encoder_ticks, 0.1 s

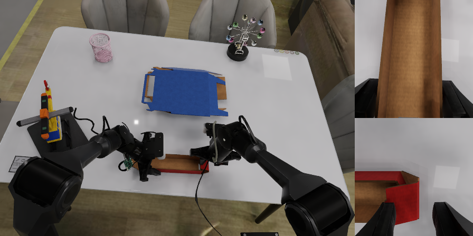R joints 27 103 -68 4 53 28, 292 -119 59, 1 8 -100, 1 -100 -8, 35. L joints -24 112 -60 -48 44 100, 290 57 26, 1 -54 -84, -100 -2 0, 56. Camera 6 47 814, 51 -6 -86, 3 -100 9
2351,3215,1273,2099,2650,2372,35,1778,3326,1363,1506,2547,3184,56

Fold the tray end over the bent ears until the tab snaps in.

2377,3247,1275,2089,2620,2401,36,1778,3326,1363,1506,2547,3184,56
